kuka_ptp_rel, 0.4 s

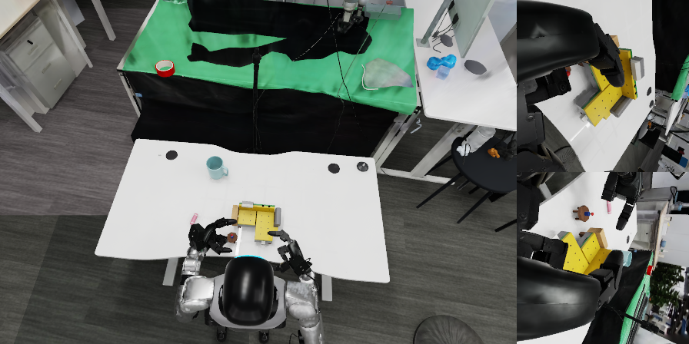R joints 29 -18 4 -27 6 -7 16, 177 -55 193, -2 100 -5, 96 3 27, 102, tips -16 24 129, -18 143 127, -48 45 63. L joints 10 18 0 -12 -23 25 -21, 238 81 158, -2 -100 6, -99 3 16, 100, tips -1 -26 130, -5 -146 130, -40 -46 63. Camera -133 -16 1255, 51 1 -86, 5 -100 2

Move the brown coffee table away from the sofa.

L: PTP_REL {A1 -2.90, A2 3.47, A3 -3.25, A4 4.70, A5 10.37, A6 -12.61, A7 -0.63}
L: GRIP(92.4)
L: SET_thumb({thumb_x 0.4, thumb_y -2.5, thumb_z 0.6})
L: SET_index({index_x 0.4, index_y 1.3, index_z 0.4})
